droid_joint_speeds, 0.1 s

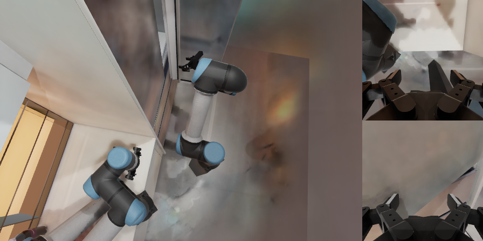R joints -233 -47 114 -180 -30 307, 629 -501 850, 80 37 -46, 33 -93 -18, 85. L joints -257 -136 125 -79 -90 -120, 172 104 1100, 0 0 -100, 68 -73 0, 85. Camera -15 -25 2083, 24 -17 -96, -58 -81 0

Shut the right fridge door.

[0.22, 0.08, -0.02, -0.45, -0.15, 0.48, 0.00, 0.00, 0.00, 0.00, 0.00, 0.00, 0.00, 0.00]
